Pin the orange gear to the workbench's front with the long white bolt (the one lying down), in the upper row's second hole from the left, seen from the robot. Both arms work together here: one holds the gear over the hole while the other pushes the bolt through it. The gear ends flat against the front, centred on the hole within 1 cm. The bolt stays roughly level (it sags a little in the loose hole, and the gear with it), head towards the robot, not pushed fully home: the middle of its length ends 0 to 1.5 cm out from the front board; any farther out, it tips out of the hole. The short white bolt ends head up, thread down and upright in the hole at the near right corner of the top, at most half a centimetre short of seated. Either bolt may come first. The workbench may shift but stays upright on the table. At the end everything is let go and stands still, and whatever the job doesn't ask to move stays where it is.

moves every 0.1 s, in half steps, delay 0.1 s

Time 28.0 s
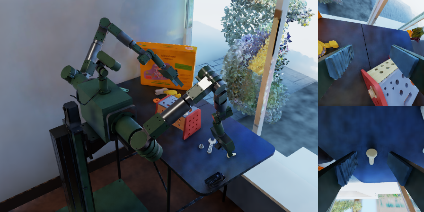C534 R597813591534593515459500591056e561673539 L536776710565576492537459417068e418684741

hold
L500504503e500500500
L499514504501506498500e502502501
L497528508504512498500e502506504
L495540514505516496500e505508504
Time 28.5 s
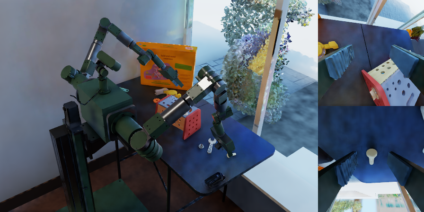C534 R597813591534593515459500591056e561673539 L536778711566575490533460414068e419684741

L493550517506522495500e506510505
L488558521507524493500e508512506
L482562522507526490500e507514507
L474566526511530488500e509516509
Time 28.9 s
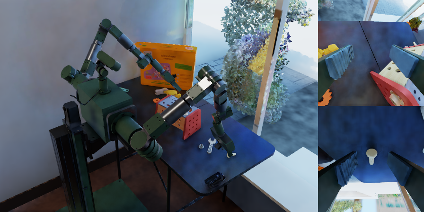C534 R597813591534593515459500591056e561673539 L535788714567572483517463408068e420686742

L467566528509528487500e509516509
L459564530511528485500e509520509
L452560532512528484500e507520510
L448554531511526481500e509520509
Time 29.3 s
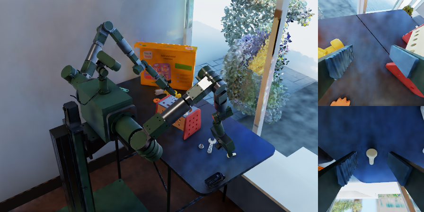C534 R597813591534593515459500591056e561673539 L526803722571565473488473405068e422690744

L446546530512524479500e509520509
L441542531514522481500e506520509
L439532530511520481500e505520511
L441524527510516483500e504518508
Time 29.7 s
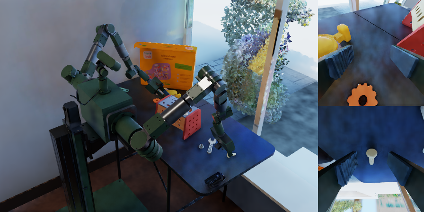C534 R597813591534593515459500591056e561673539 L515811727574558467470484406068e423694746

L448518524512514484500e503516507
L453512520511512485500e503514507
L460508518509508487500e501512506
L472504512507504490500e502508504
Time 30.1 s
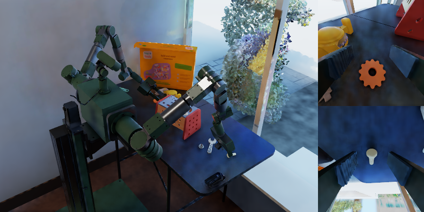C534 R597813591534593515459500591056e561673539 L505814732577552464459496409068e424697747

L483502507502502494500e500506503
L493502503e502504501
hold
hold
